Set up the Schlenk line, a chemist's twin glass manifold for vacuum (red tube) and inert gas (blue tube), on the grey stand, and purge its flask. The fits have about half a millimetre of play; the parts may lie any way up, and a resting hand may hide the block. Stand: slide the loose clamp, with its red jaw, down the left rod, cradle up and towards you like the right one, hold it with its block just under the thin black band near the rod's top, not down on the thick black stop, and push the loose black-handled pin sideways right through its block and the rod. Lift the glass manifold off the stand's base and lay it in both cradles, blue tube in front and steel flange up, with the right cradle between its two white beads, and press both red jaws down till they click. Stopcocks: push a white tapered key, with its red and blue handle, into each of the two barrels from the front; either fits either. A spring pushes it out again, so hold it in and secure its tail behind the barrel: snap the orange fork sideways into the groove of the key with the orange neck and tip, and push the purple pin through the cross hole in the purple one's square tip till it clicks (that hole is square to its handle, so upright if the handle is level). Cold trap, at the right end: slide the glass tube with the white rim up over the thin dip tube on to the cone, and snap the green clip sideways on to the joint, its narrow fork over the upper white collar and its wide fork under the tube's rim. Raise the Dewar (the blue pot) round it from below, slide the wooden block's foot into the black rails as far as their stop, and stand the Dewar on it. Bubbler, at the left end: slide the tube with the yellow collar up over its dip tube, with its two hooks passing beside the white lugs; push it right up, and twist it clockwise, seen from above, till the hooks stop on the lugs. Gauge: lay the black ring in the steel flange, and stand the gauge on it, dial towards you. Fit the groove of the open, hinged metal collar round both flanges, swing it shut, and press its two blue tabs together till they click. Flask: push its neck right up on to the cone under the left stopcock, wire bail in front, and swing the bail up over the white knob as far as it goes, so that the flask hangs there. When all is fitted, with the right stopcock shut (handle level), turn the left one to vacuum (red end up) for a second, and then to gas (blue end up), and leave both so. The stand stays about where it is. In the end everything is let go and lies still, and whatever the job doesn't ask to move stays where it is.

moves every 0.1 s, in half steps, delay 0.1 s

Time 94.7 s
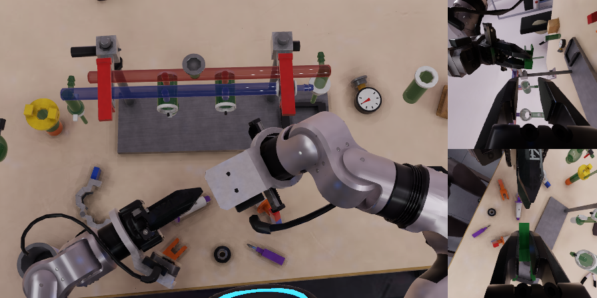C573 R503692295450586497454477586013e564659276 L494690293587492549498598520028e444702230

L514498495505508508500
L510498497
L506496498
L504496498
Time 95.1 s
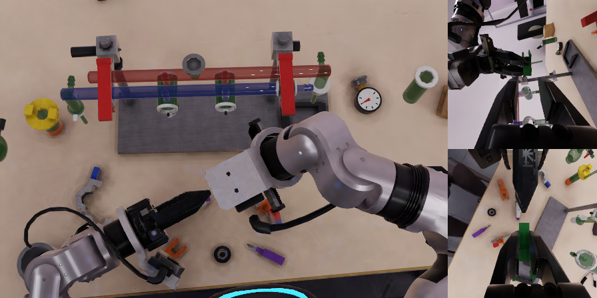C573 R503692295450586497454477586013e564659276 L496691292589496545492597524028e443701232

L504494498
L504494498
L504494498
L502494500
L502496500
hold
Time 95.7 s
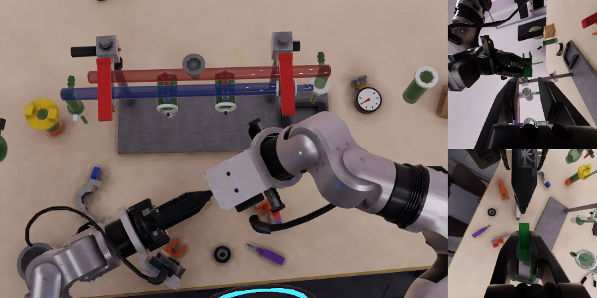C573 R503692295450586497454477586013e564659276 L496690292590495544493597524028e443701233

hold
hold
L511498507
L521498512500498498500
L521502512
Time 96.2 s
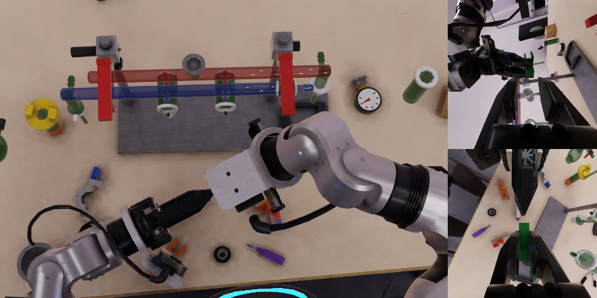C573 R503692295450586497454477586013e564659276 L498689293589494544495597524028e444702234

L519506510498498500500
L517506509
L515504509
L513504507
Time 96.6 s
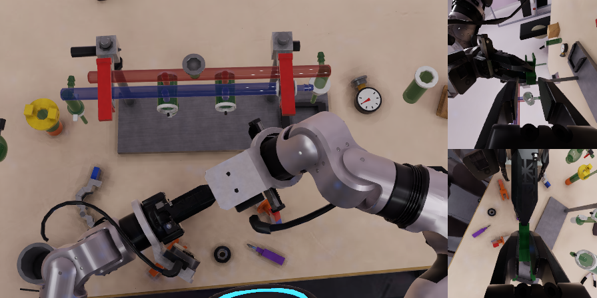C573 R503692295450586497454477586013e564659276 L501689295589493545496597524028e446703235

L513504507
L515504509
L511504507
L506506504
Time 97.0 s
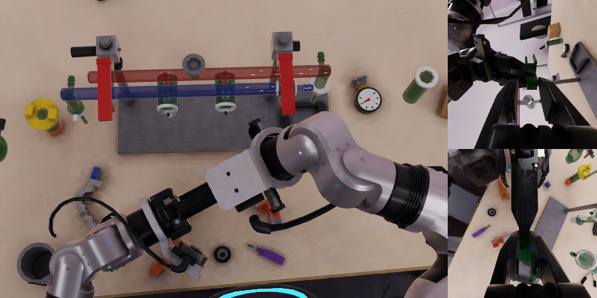C573 R503692295450586497454477586013e564659276 L503689296589493545496597524028e447704237

L500506502
L500504502
L500504502
L500504502
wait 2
L500504500
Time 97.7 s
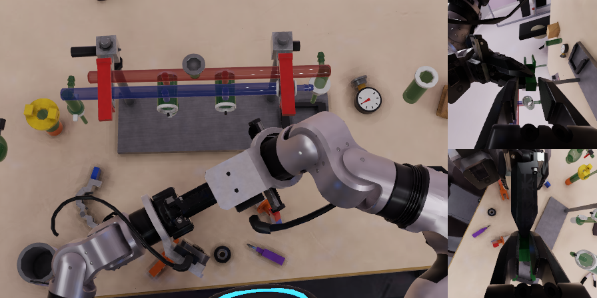C573 R503692295450586497454477586013e564659276 L503690296589494545495597524028e448704237

L500504500
hold
hold
hold
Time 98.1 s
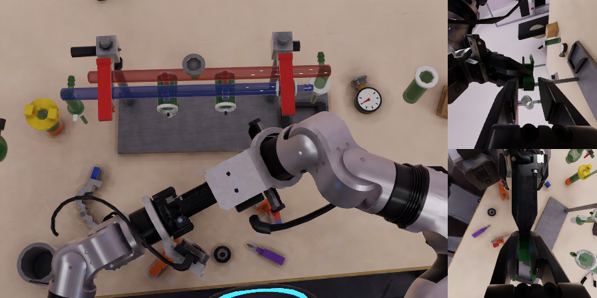C573 R503692295450586497454477586013e564659276 L503690296589494546494597524028e448704237

hold
L502500498500500498473
L500500500500500500473
L500500500500500500487
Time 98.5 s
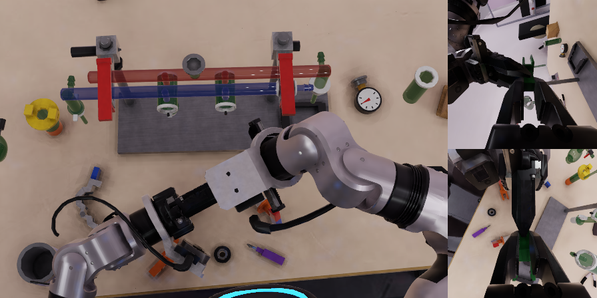C573 R503692295450586496454477586013e564659276 L504690296589494545495597523013e448704237

L500500500500500500489
L500500500500500500489
L500500500500500500489
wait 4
R500500500500500500514
R500500500500500500514
R500500500500500500511
hold
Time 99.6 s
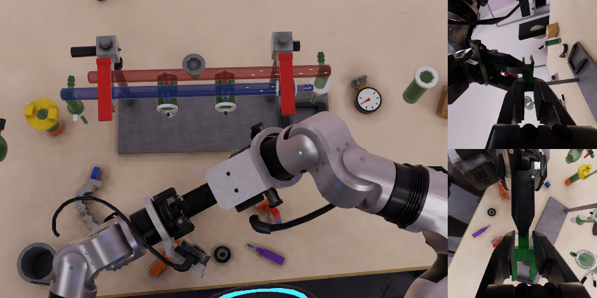C573 R503692295450586497454477586026e564659276 L504690296589494545495597523013e448704237

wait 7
R506476500
R510452499
R514434499
R514432499
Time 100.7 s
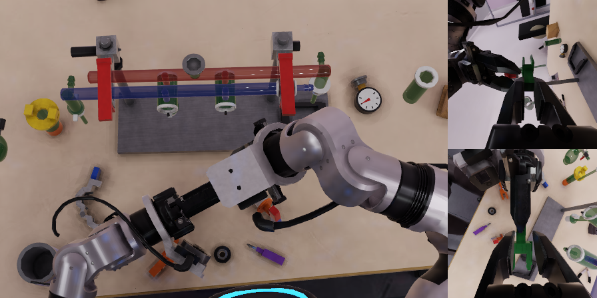C573 R504685296450587498454476585026e564656276 L504690296589494545495597523013e448704237

R510456499
R504482498
hold
hold
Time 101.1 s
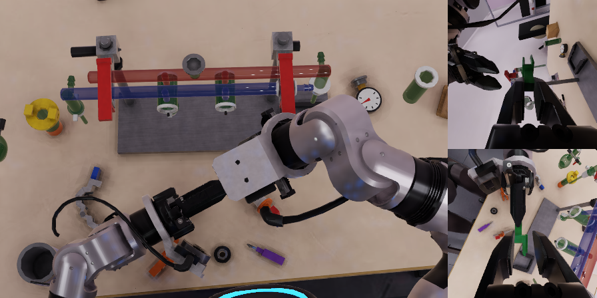C573 R505680296450587497454476586026e564653275 L504690296589494545495597523013e448704237

hold
R519508510501514508516 L478502500498490498490
R538518521503530516516 L458504503494478496490
R556532531506542525508 L424502502493458491490
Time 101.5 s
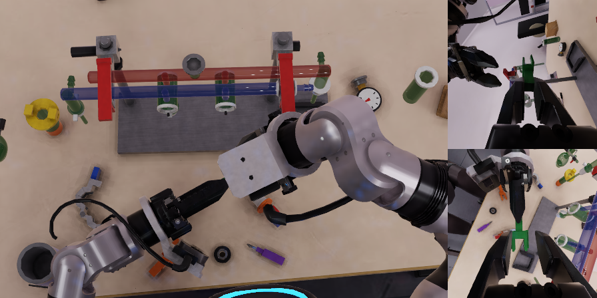C573 R509681298447585502463474589041e568655272 L500692296586495551494598520013e448704232

R562534533508548529500 L399498504493444489490
R569534538512554531500 L389498505493440491490
R569530540513556533500 L391494507495442492490
R569528544515556535500 L389496507493440489490
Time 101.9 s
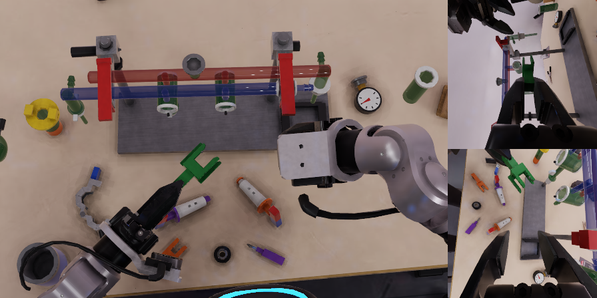C573 R523690305439575526502468595041e580661261 L482694297563495577493599511013e449704219

R569526546517556537500 L383500505493436489490
R567522545517554535500 L385502503491438489490
R565518545517554535500 L389504503491440491490
R570518550517558535500 L404504502491448493490
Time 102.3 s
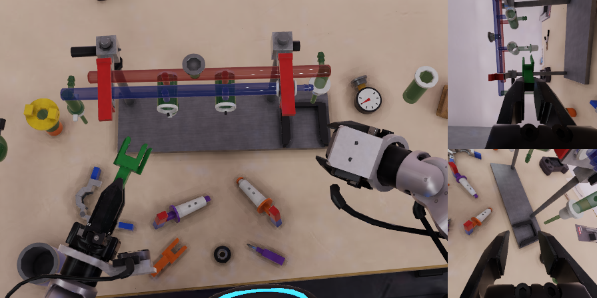C573 R537698312441560553541466584041e586663250 L461695298529498596497600504013e453704211

R580524553515560537500 L414506499493454493490
R586528553515562537500 L442506497494470498490e522510498
R588530553515564535500 L466506497496482500490e516508499
R590534549513566535500 L488502497496492502490
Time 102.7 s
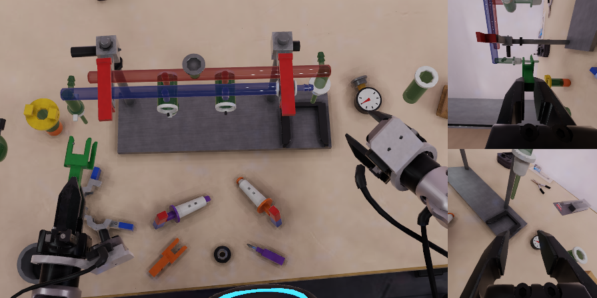C573 R549704320452545575572472563041e587668246 L450695298509499600501600501013e456705209

R595538548511566533500e493574493 L498504498
R593540544510562531500e486576497
R591534543510560529500 L502504498
R578526534508548521500 L502502498
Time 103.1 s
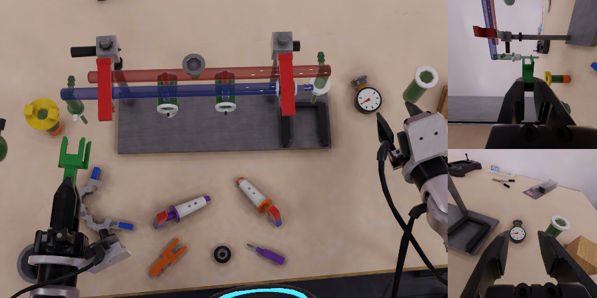C573 R566712330481532593597490523041e585681246 L449695298507501600500600499013e456705210

R564522525507540517500 L502502498
R547514518505528512500
R535512513505522510500
R520506506504512506500
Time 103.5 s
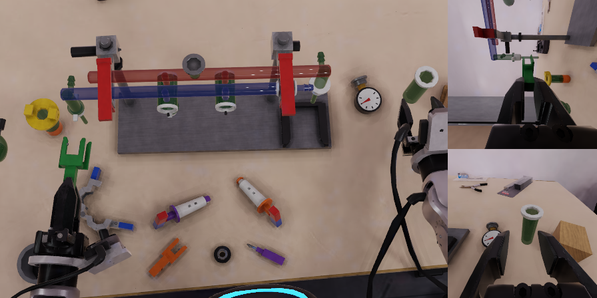C573 R575716334497528596600498503041e582687247 L449695298507501600500600499013e456705209

R508502501
hold
hold
hold
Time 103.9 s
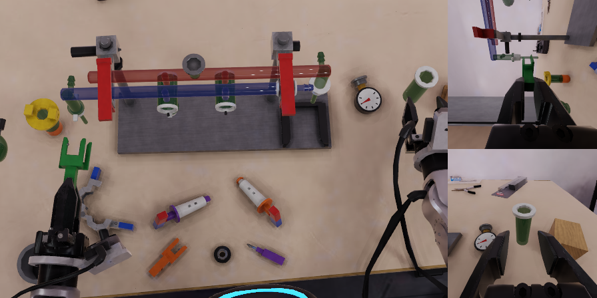C573 R576716335500527596600499501041e582688247 L449695297507501600500600499013e456705209

hold
hold
hold
hold
hold
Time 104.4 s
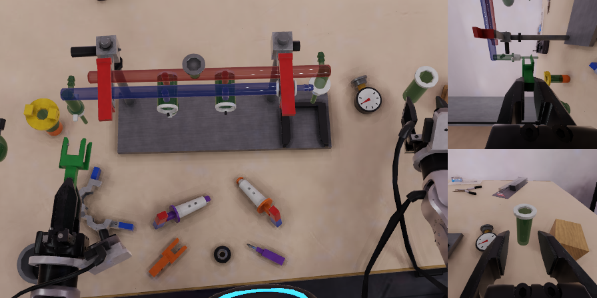C573 R576716335499527596600500501041e581688248 L449695297507501600500600499013e456705209

R501512514
R502520524
R504526528
R503522514
R503518512
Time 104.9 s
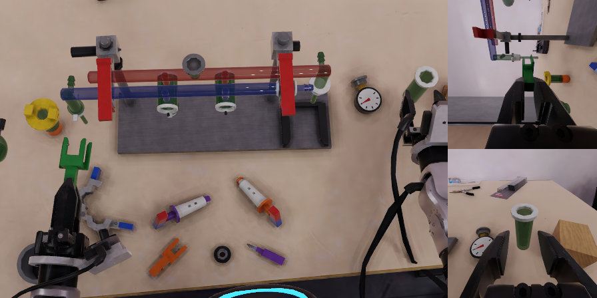C573 R577719339500526596600501500041e578690251 L449695297507501600500600499013e456705209

R499516514
R497514518
R497514514
R497512510
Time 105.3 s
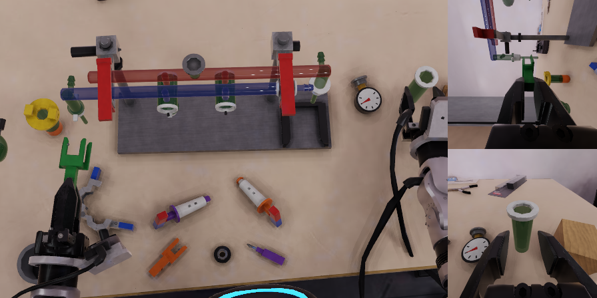C573 R577720341500526597600501500041e576692254 L449695297507501600500600499013e456705209

R495512510
R495512514
R493510511
R496508506
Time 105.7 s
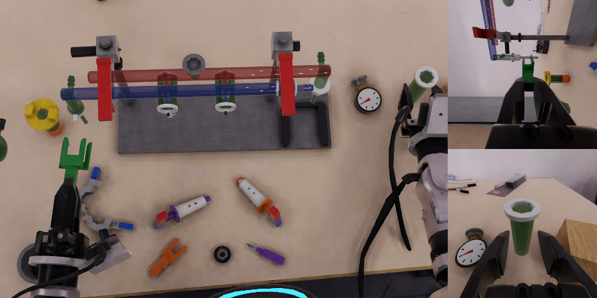C573 R577722343500526596600501499041e574692256 L449695297507501600500600499013e456705209

R494506502
R492502503
R490502503
R490502503
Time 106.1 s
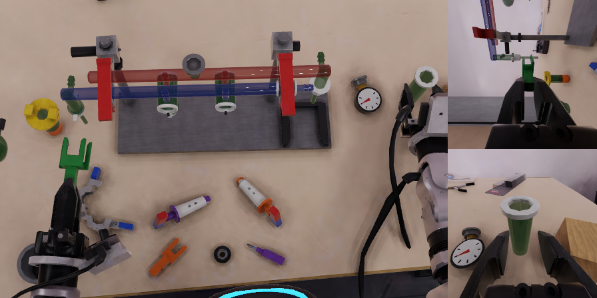C573 R577723343500526596600501500041e574693256 L449695297507501600500600499013e456705209

R494502502
R496502502
hold
hold
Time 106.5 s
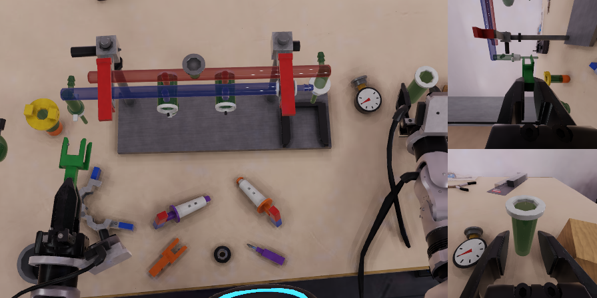C573 R576723343500527596600500500041e573693257 L449695297507501600500600499013e456705209

R500498500500498500460
R500498500500498500460
R500500500500500500474
R502498500500500500474
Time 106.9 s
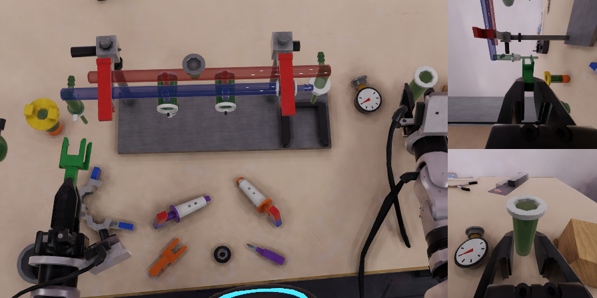C573 R576723343499527596600500501027e574692257 L449695297507501600500600499013e456705209

R502498500500500500474
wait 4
R500484500
R498468500
R496448500
R496440500
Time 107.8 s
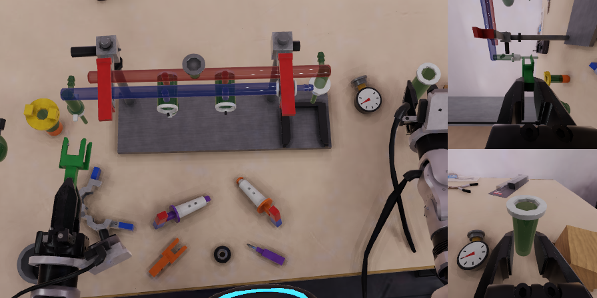C573 R576718343499527596600498502027e576690256 L449695297507501600500600499013e456705209

R496458500
R496484500
hold
R504498498
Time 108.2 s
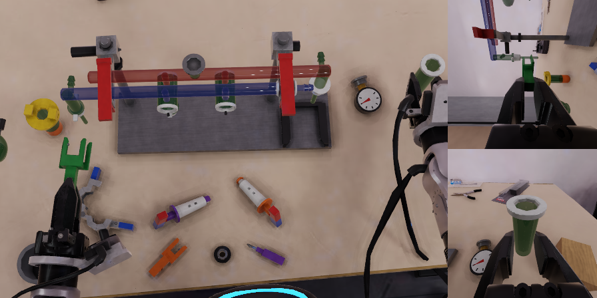C573 R575713343498527596600499503027e578688255 L449695297507501600500600499013e456705209

R504498498
hold
hold
hold
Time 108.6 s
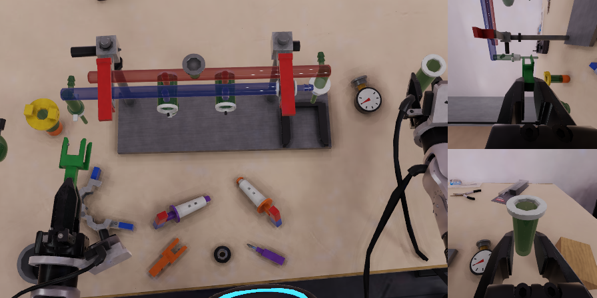C573 R576713343498527596600500502027e578688255 L449695297507501600500600499013e456705209

hold
hold
R482488497500494498490
R465476491498488496490
R428476476498476494490
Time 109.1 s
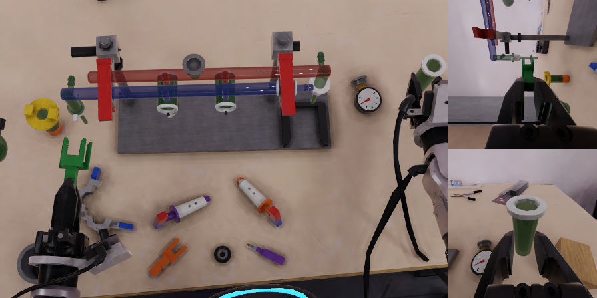C573 R575712343497527596600499503027e579687254 L449695297507501600500600499013e456705209

R398482466496466496490
R387498457498462496490
R389510453498464498490
R394516445498466498490
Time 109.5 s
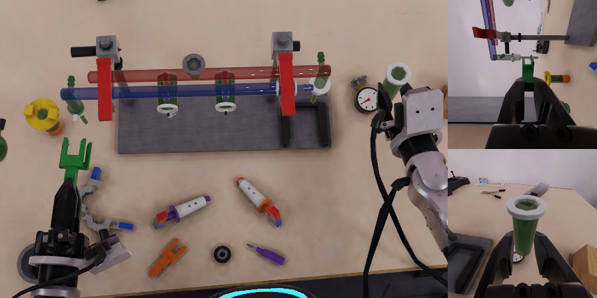C573 R559709337480529594598497522027e582685251 L449695297507501600500600499013e456705209

R392510441502464500490
R399516438502466502490
R405524436502468504490
R420532443502472504490
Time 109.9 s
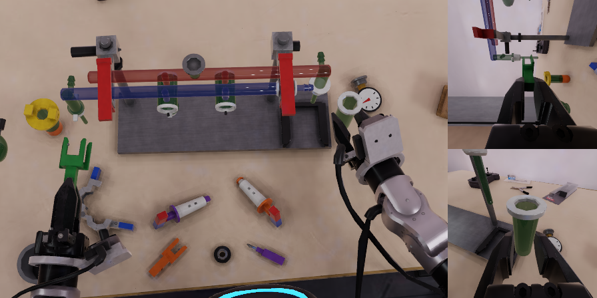C573 R540713325460529587590498543027e582687248 L449695297507501600500600499013e456705209

R434536451502478504490
R457528466502484502490e487530485
R472520480502490500490e489522489
R487506493
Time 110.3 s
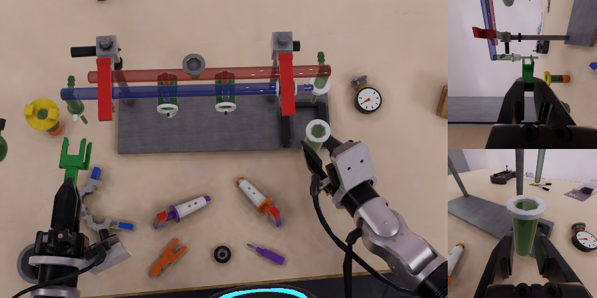C573 R531718318451528582586500551027e581691246 L449695297507501600500600499013e456705209

R494502498
R494502498
R494502498
R494502498
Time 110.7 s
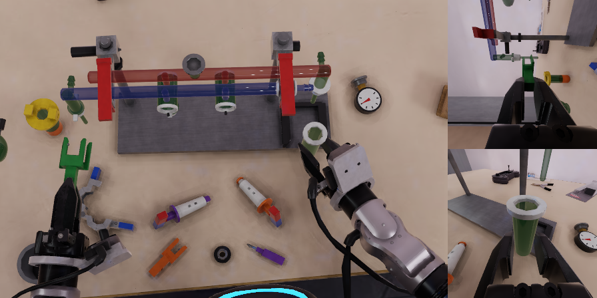C573 R531718318451528582586499551027e580691245 L449695297507501600500600499013e456705209

R494502498
R496502498
R496502498
hold
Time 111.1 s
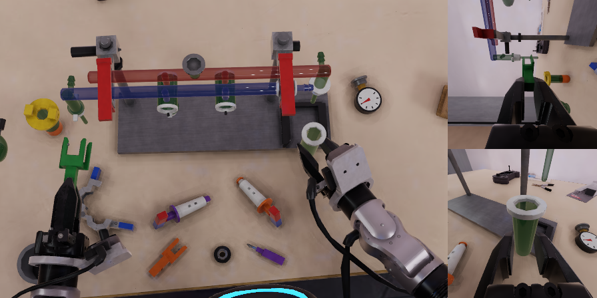C573 R531718318450527582586499552027e580692246 L449695297507501600500600499013e456705209

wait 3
R500500526
R500500554502498502490
R501494566
R505492561
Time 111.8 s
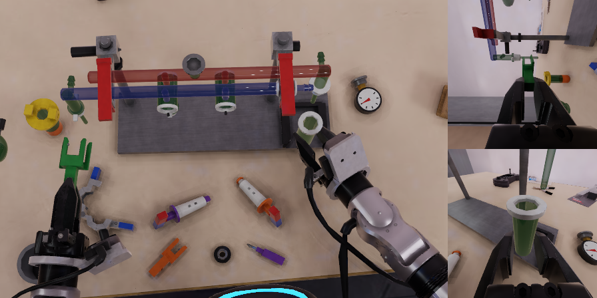C573 R530717325449525582585499553027e578693250 L449695297507501600500600499013e456705209

R505494535
R507478515
R504458504
R500434504
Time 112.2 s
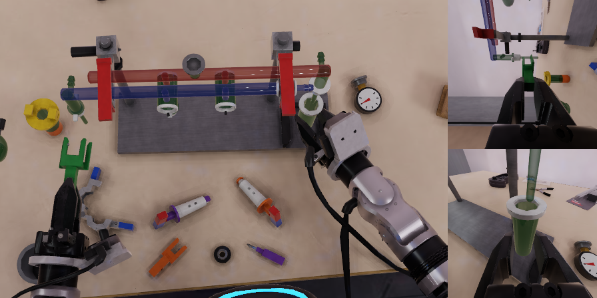C573 R530716329449527582585499553027e576692253 L449695297507501600500600499013e456705209

R498430504
R500452502
R500474502
R502488504
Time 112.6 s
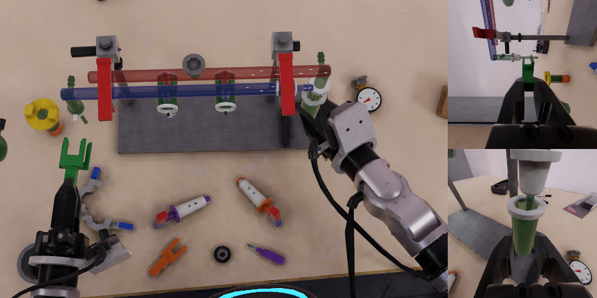C573 R530707329449527581584499554027e579688254 L449695297507501600500600499013e456705209

R502488504
R504490504
R502492504
R502494502
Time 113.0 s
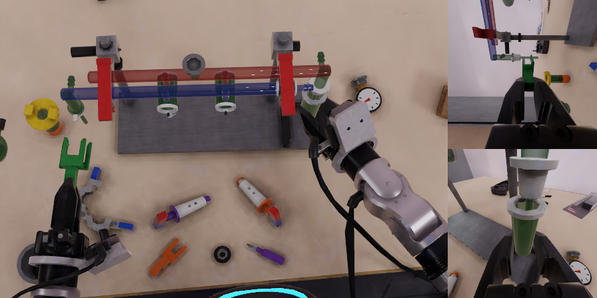C573 R530706329449527582585500553027e579688254 L449695297507501600500600499013e456705209

hold
hold
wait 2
R500492500
R500484500
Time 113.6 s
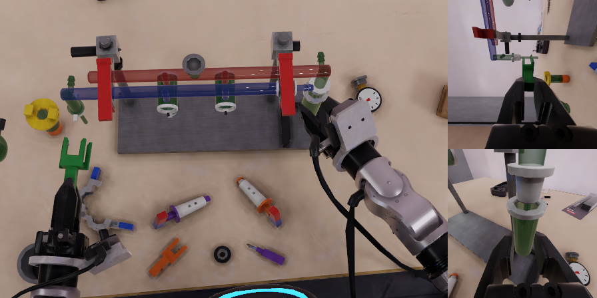C573 R530705330449526582585500553027e579687254 L449695297507501600500600499013e456705209

R500478502
R498476502502502502490
R500476500
R500474500
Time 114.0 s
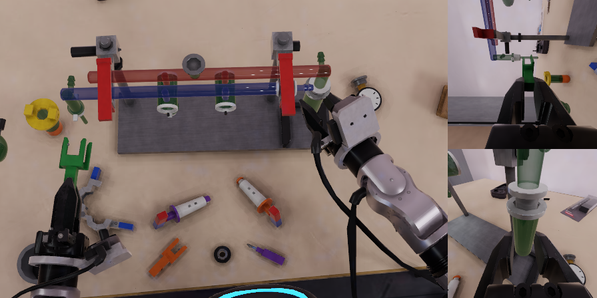C573 R530702330450526582585500552027e580686255 L449695297507501600500600499013e456705209

R500482500
R498492500
R500496502
R500496502
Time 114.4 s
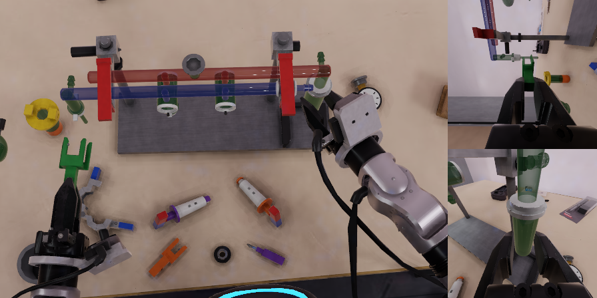C573 R530700330450526582585500552027e580685255 L449695297507501600500600499013e457705209

R500496502
R500496502
R500496502
R500496502
R500496502
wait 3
L531496494502508494490
L559492489503514490490
L591486485505522486490
L611482487505528486490
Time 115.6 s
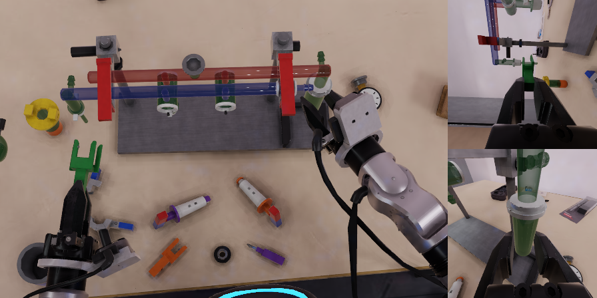C573 R530700330450526582585500552027e580685255 L457694296512499599505600500013e460706208

L627482494503532488490
L636480501503536490490
L634480509502536494490
L629484514502534498490
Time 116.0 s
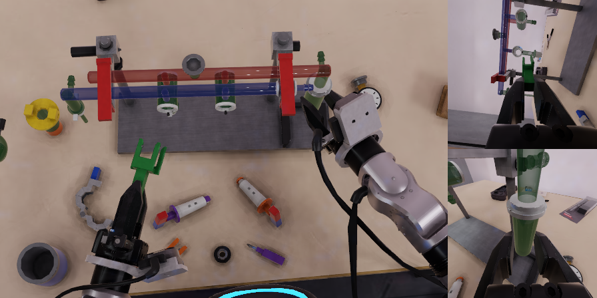C573 R530700330450526582585500552027e580685255 L478691296531496595513599500013e466709212

L628486524502534504490
L632488531501536508490
L627492538499534512490
Re500500500 L582500523497522508490e516506555
